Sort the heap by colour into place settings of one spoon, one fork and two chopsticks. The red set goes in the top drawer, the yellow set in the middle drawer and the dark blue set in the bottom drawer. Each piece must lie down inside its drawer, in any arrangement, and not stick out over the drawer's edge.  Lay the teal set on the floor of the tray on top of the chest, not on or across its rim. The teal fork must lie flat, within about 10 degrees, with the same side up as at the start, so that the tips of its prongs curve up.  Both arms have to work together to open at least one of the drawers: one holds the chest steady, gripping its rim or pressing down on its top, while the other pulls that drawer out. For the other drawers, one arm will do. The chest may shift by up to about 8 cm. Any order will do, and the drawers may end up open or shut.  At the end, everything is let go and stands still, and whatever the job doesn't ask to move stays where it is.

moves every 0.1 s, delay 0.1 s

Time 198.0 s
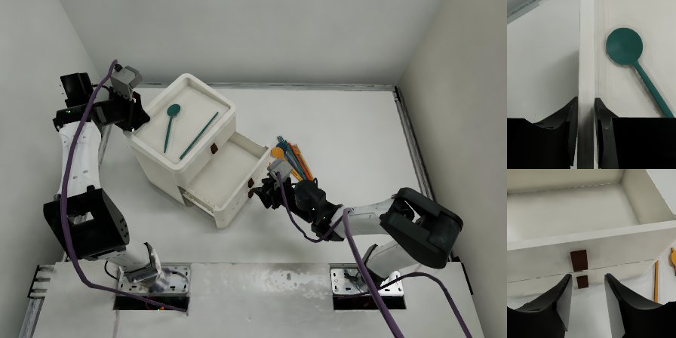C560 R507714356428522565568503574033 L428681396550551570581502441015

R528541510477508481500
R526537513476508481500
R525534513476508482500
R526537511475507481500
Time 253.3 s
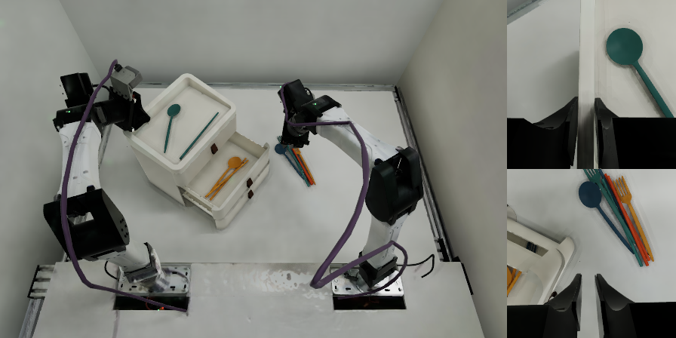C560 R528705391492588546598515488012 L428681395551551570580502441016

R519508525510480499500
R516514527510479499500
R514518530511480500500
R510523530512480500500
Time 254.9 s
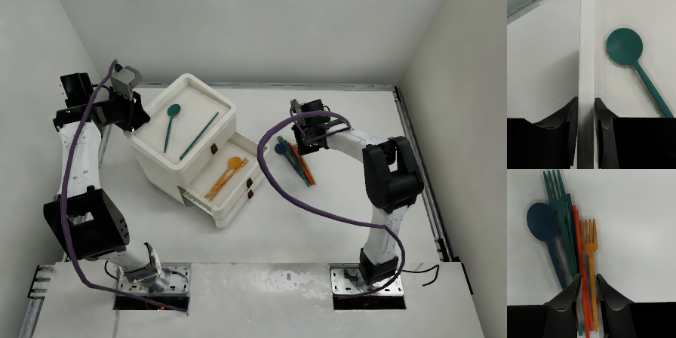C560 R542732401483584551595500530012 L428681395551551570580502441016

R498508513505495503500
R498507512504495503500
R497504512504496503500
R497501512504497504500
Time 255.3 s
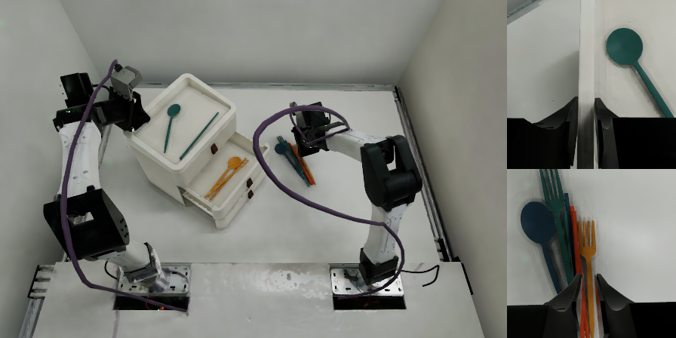C560 R543735402483584551594499533012 L428681395551551570580502441016

R496499511504497504500
R496499510504498504500
R497499509503498504500
R497500508502498504500
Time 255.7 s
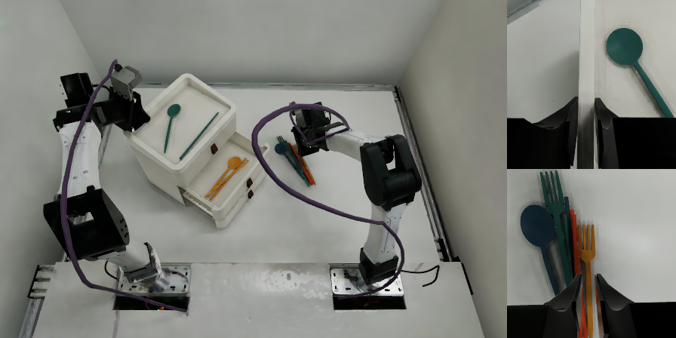C560 R543735403482583553594499534012 L428681395551551570580502441016

R498500506501499503500
R498500503
R498499502
R498498501
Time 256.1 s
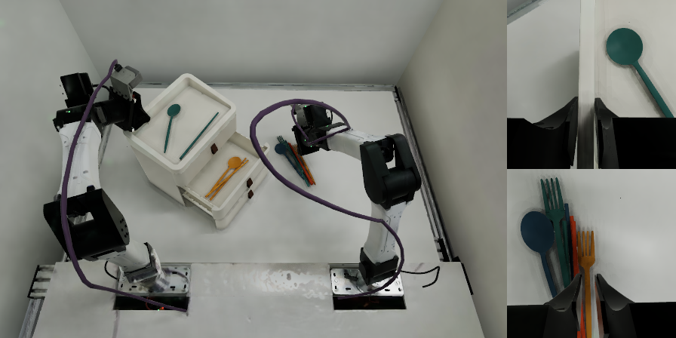C560 R542735404479582553594502535012 L428681395551551570580502441016

R499498501
R499498500
hold
hold
R501498501
R501498501
R501498501
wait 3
R501501500
R502503500500499500500
R502507499499499499500
R502511498498499499500
R502511498
R503513498
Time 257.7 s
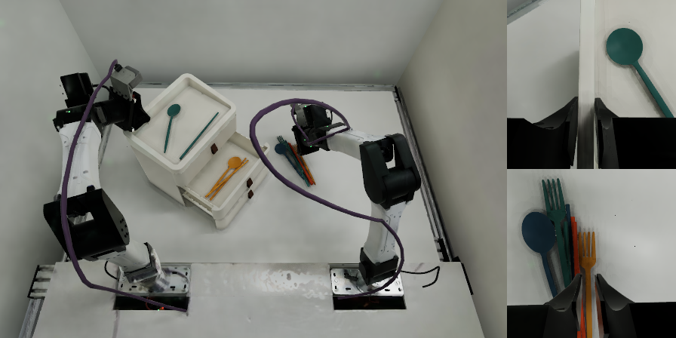C560 R542736404479582553594502535012 L428681395551551570580502441016

R503512498498499499500
R502511498
R502513497497499499500
R502514497497500499500
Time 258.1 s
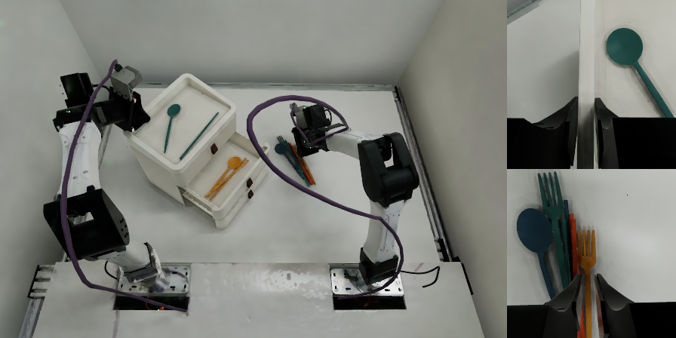C560 R543738404479583551594502535012 L428681395551551570580502441016

R502514497497500499500
R502510498
R502506499
R501503500
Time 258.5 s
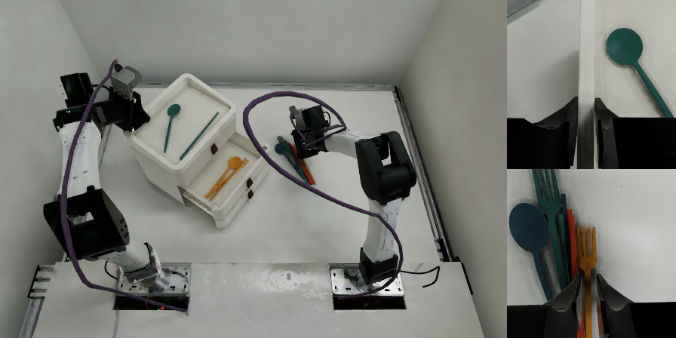C560 R543741403480585549594502535012 L428681395551551570580502441016

R501503500
R501503500
R501503500
R501503500
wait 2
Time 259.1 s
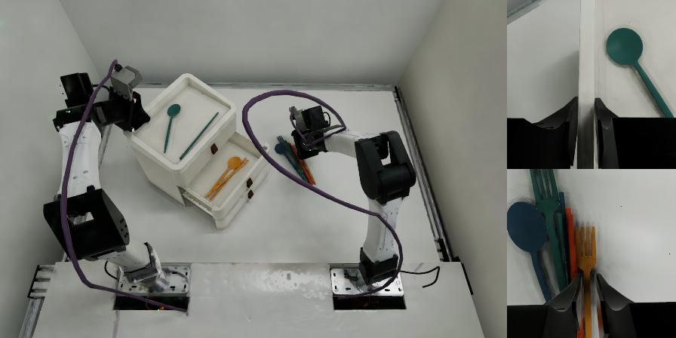C560 R543742403480585549594502535012 L428681395551551570580502441016

hold
hold
R500500500501499500488
R500500500501499500488
R500500500500499500494
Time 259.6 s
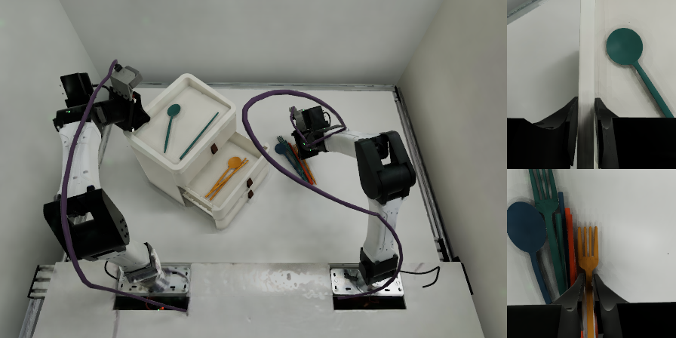C560 R543742403480585549594502535005 L428681395551551570580502441016

R500500499500500500495
R500500499500500500495
hold
R500492500501500500495
R499485501502500501495
R499472501
R500459500502502501495
R502448495502508500495
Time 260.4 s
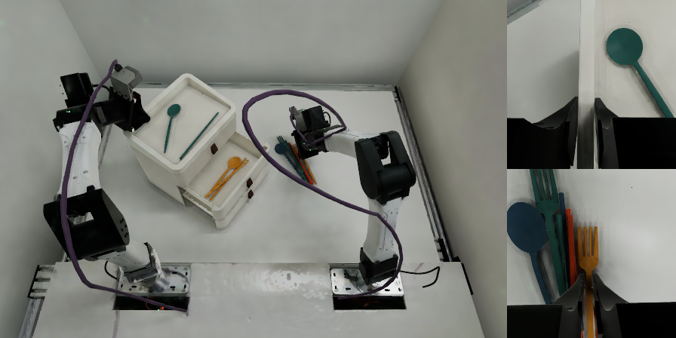C560 R543742403480585548593502536005 L428681395551551570580502441016

R504438493503514501495
R506439488503520501495
R511446484501526500495
R511454479499528499495
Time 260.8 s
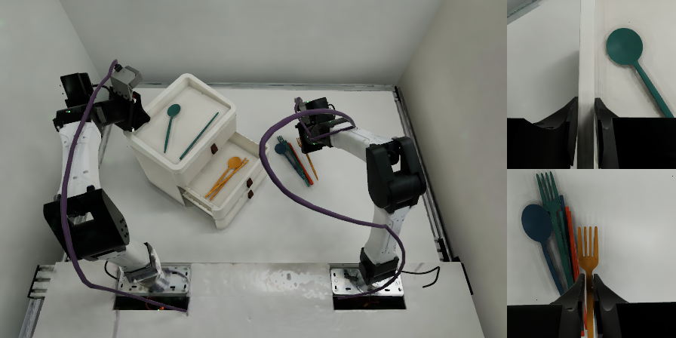C560 R545729402484584552596502526005 L428681395551551570580502441016

R511458476498530499495
R512458475499531499495
R514455475500532499495
R513457478501529499495
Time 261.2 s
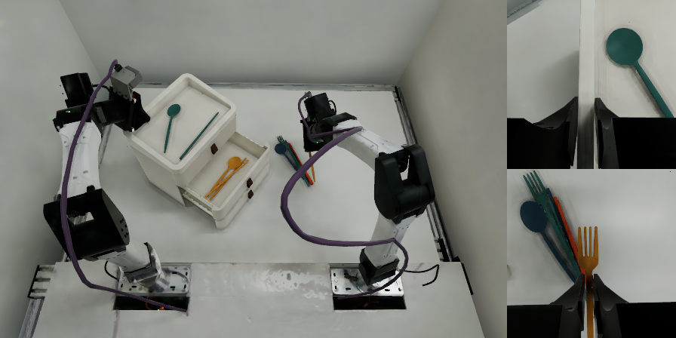C560 R546720397496585552600502503005 L428681395551551570580502441016

R512461481501525498495
R510472485501518498495
R509480489500512497495
R507485491501508497495
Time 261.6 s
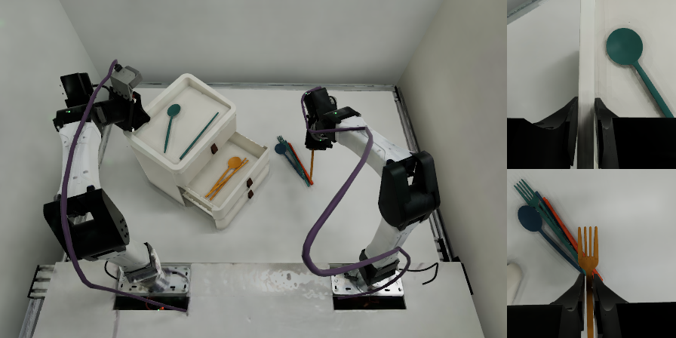C560 R548713394506585552599503484005 L428681395551551570580502441016

R505484494502506498495
R504484496503505498495
R503484497503504498495
R502484498503503499495
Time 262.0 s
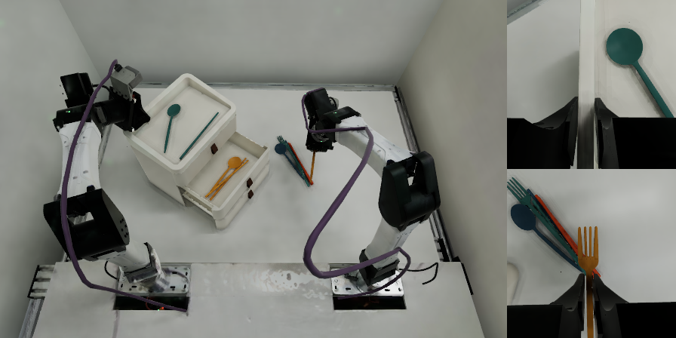C560 R549713393510586550598501479005 L428681395551551570580502441016

R502487499502502499495
R502493500
hold
R500504499
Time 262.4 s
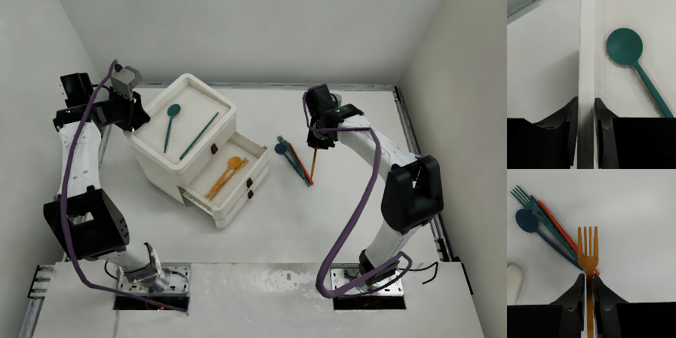C560 R550708393511584553597501477005 L428681395551551570580502441016

R500505499
R499504500
R499504500
R499504500
R499504500
R499504500
R499504500
R499504500
R486497499501501501495
R473490497502503503495
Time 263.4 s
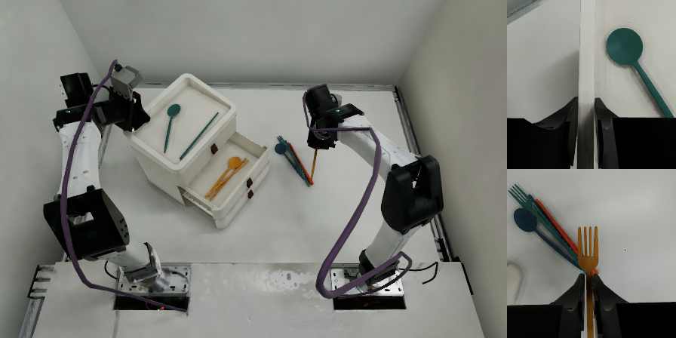C560 R550708393512584552597501477005 L428681395551551570580502441016

R462483496503504504495
R459478496504506504495
R464478496503509504495
R466482494503510503495
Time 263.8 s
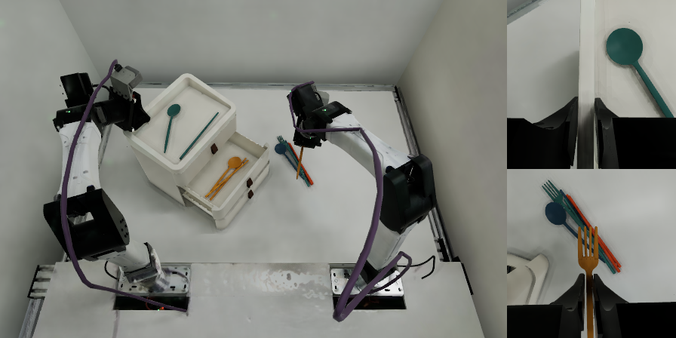C560 R537703391508583556597506478005 L428681395551551570580502441016

R467486493502511503495
R468488492503511503495
R466490493503511505495
R465492494504512506495
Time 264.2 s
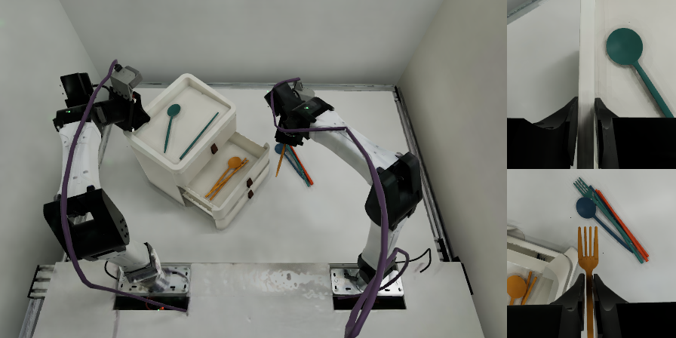C560 R523697390506581558595512473005 L428681395551551570580502441016

R466493495505512506495
R464496495506512507495
R463498495506512507495
R464499497507512508495
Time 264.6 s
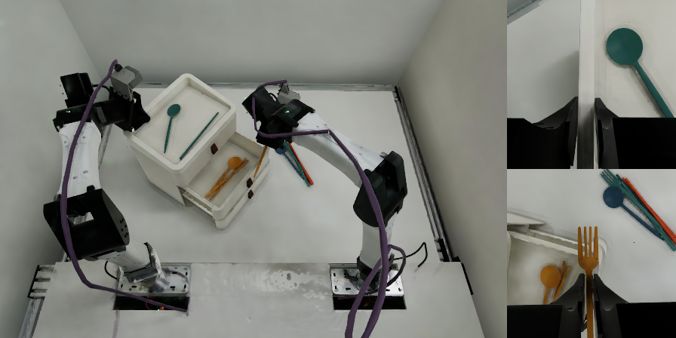C560 R510695387504579561592521467005 L428681395551551570580502441016

R463500499507512508495
R463501499507512508495
R463500500508511508495
R468511499506510505495
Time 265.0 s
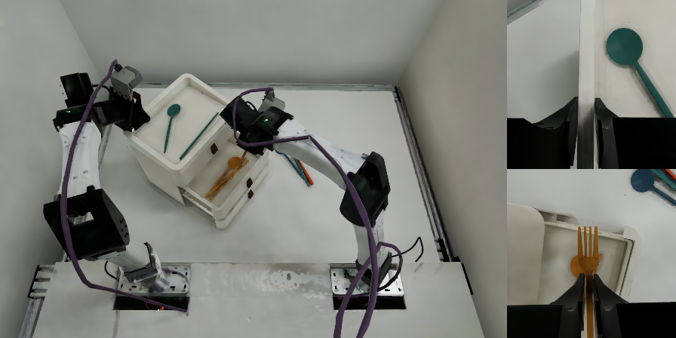C560 R496696385502576565587530462005 L428681395551551570580502441016

R475521498503508501495
R486519502502507500495
R494521503501505497495
R500519503500504496495
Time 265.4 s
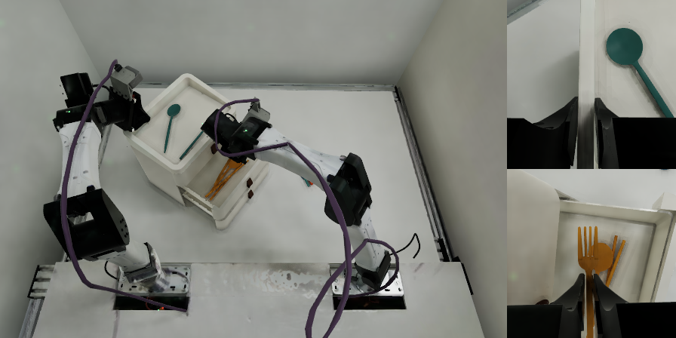C560 R487702383504575566585532458005 L428681395551551570580502441016

R500518503500502496495
R500518502500502495495
R500516501500501495495
R500513502500501496495
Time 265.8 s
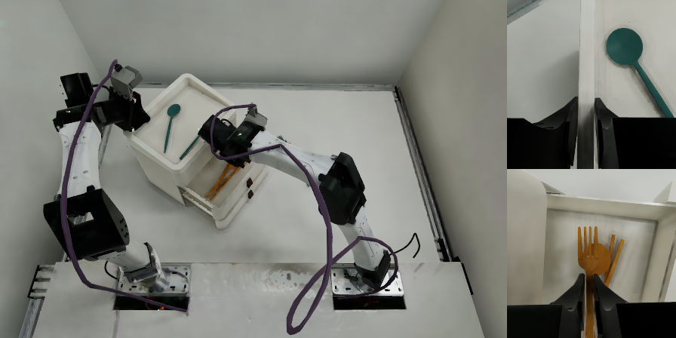C560 R486708383507576565586529457005 L428681395551551570580502441016

R500509502501501497495
R501507503501501497495
R501507503501501497495
R500508503501501497495
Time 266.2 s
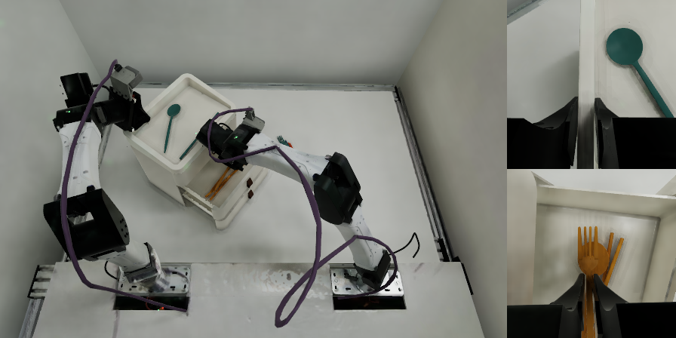C560 R486712382509577563586526457005 L428681395551551570580502441016

R500509503501501497495
R501505503501501497514
R501502503502501498512
R502499504502501499510
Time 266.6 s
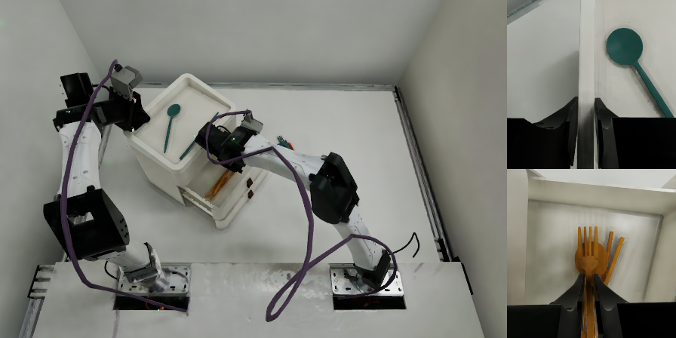C560 R485715382510577563587524457011 L428681395551551570580502441016

R502498503
R502498503
R503498503
R502498503
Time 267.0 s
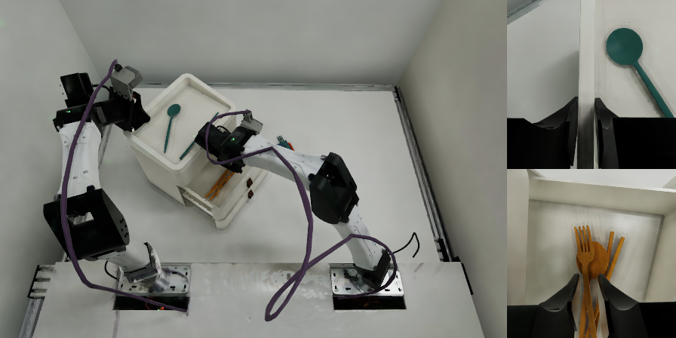C560 R485715382510577563587524457017 L428681395551551570580502441016

R502499502
R501499502
hold
hold
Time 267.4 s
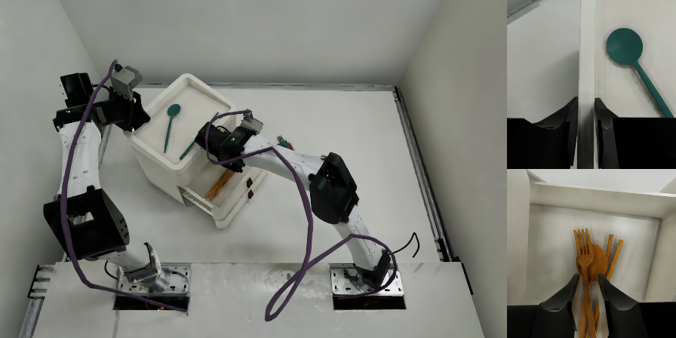C560 R486714382511576564587524457017 L428681395551551570580502441016

hold
R500485500502500503500
R501470500504500506500
R502452499506500509500
R502434498509500513500
R506431487512494511500
R511439477514489507500
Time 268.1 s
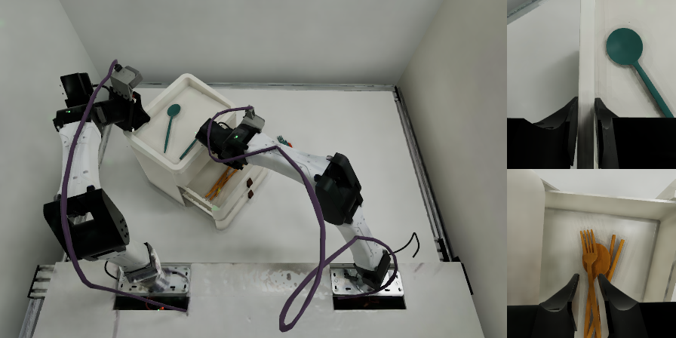C560 R486706382507574567586530458017 L428681395551551570580502441016

R514464466515484500500
R513483463515480494500
R510496465515478491500
R510498467516478490500
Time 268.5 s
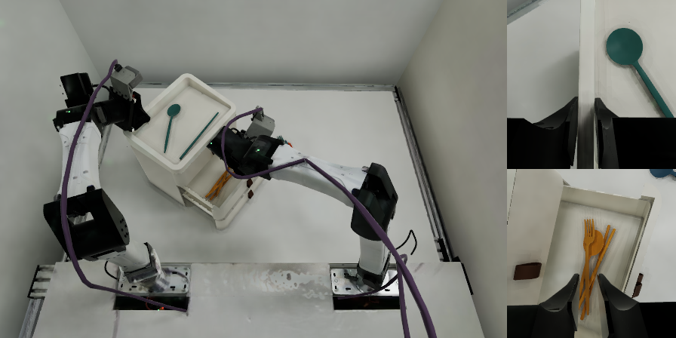C560 R491696371496565576590535474017 L428681395551551570580502441016

R510494469517478491500
R510490469518478493500
R510488469518478493500
R511489468518479493500
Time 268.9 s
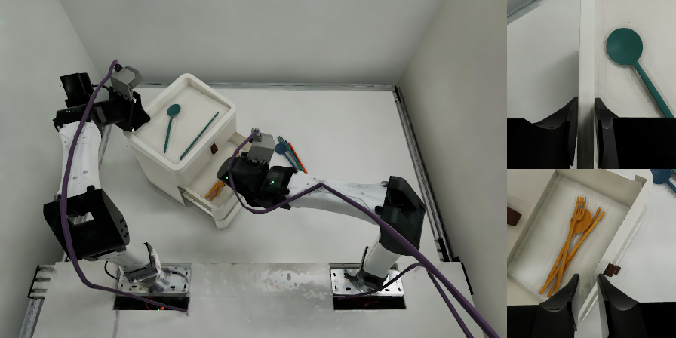C560 R495699358486556581596527499017 L428681395551551570580502441016

R509495470518479492500
R508501472517479491500
R504515481517479491500
R499527490516480492500
